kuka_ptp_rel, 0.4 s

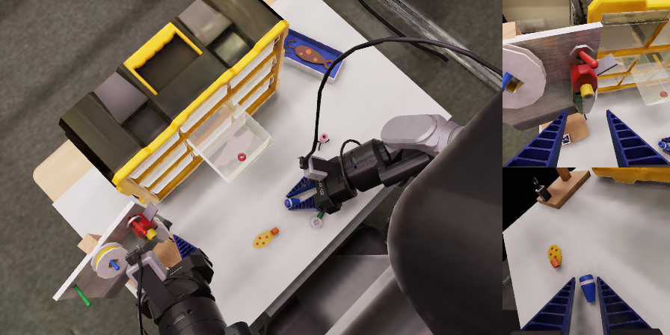R joints -2 -26 39 -59 55 -35 -15, 200 -65 20, 35 77 -53, 72 -58 -37, 31. L joints -16 67 -73 -139 -30 65 -4, 293 179 246, 76 -17 -62, -17 -98 6, 55. Camera 178 82 1016, 14 -14 -98, -71 -71 0

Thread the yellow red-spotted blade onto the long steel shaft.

R: PTP_REL {A1 2.62, A2 -4.53, A3 0.50, A4 -6.43, A5 0.00, A6 0.91, A7 2.64}
R: GRIP(32.4)
L: GRIP(55.1)
